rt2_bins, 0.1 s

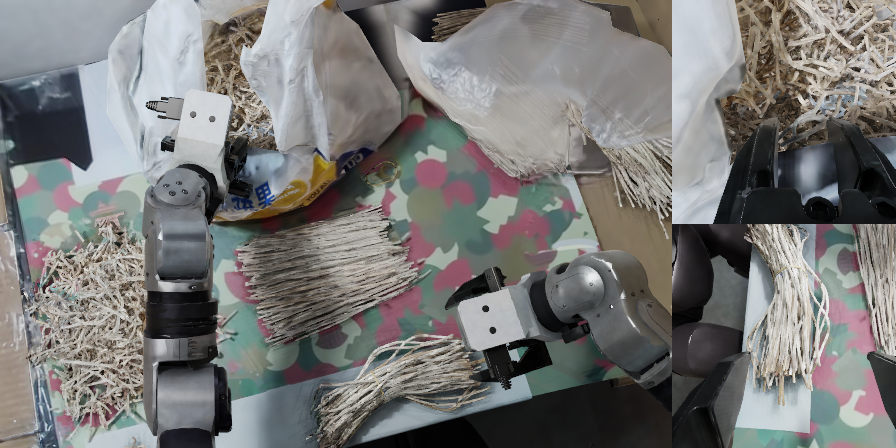R 170 -131 106, -5 59 -81, 100 8 0, 69. L 438 65 86, 64 -36 -68, -48 -88 1, 26. Camera 80 22 989, 26 -6 -97, -21 -98 0

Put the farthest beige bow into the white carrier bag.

0 128 128 128 128 128 128 39 128 128 128 128 128 128 178
